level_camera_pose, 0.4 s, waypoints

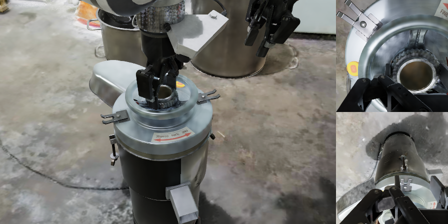R 183 358 623, -28 95 -10, 32 0 -95, 48. L -17 436 552, 0 100 -1, -51 -1 -86, 71. Camera 428, -1 66 76, 100 1 0
R546589406472595490532500405048 L496609388500600499449499414071

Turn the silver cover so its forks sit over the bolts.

R546589406471595490532500405048 L496613388501600499449500414031
